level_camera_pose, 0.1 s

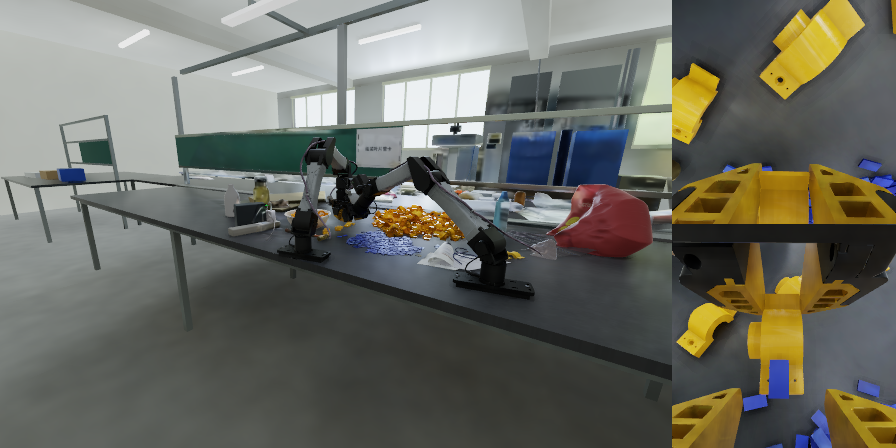R 68 291 1286, -36 66 66, 87 -1 49, 46. L 31 301 1352, 1 100 -7, 87 2 50, 25. Camera 373, 0 24 97, 100 0 0
R517573571464566566587499549046 L508575588501600493587502550025

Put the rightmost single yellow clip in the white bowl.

R521560566463563568587499549046 L508575588501600493587502550014
